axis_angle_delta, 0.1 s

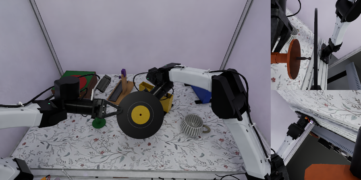R 266 7 161, -57 73 -38, -46 -67 -59, 20. L 199 71 242, 2 -98 -19, -72 -14 68, 3. Camera -166 -6 654, 76 3 -65, 3 -100 -2

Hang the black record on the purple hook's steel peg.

right position: -0.2 0.0 -0.1; rotation: 0.07 -0.95 -0.31 0.5; gripper: 0.0
left position: -0.3 -0.1 0.2; rotation: -0.55 -0.20 -0.81 1.2; gripper: 0.0
